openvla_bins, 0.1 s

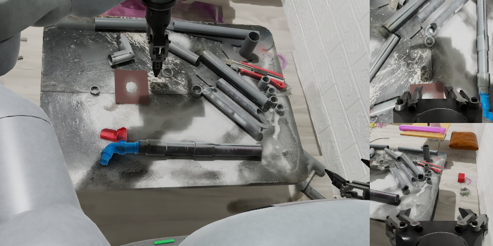R 336 90 902, -42 -40 82, 91 -19 37, 97. L -64 -125 936, -10 61 79, 13 79 -59, 41. Camera 841, 22 -47 -85

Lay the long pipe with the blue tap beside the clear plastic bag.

128 128 128 128 128 128 255 134 138 124 124 126 128 110
